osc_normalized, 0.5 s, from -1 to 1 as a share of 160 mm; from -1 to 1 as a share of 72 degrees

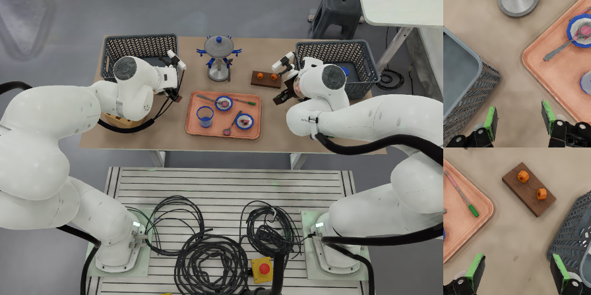R 479 -219 117, 49 18 -85, 58 -80 17, 81. L 480 216 109, 43 -22 -88, -64 -75 -13, 60. Camera -226 25 1047, 45 0 -89, 1 -100 1

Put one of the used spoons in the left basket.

[0.000, 0.000, 0.000, 0.000, 0.000, 0.000, -1.00, 0.084, -0.395, -0.063, 0.111, 0.088, -0.423, 0.26]
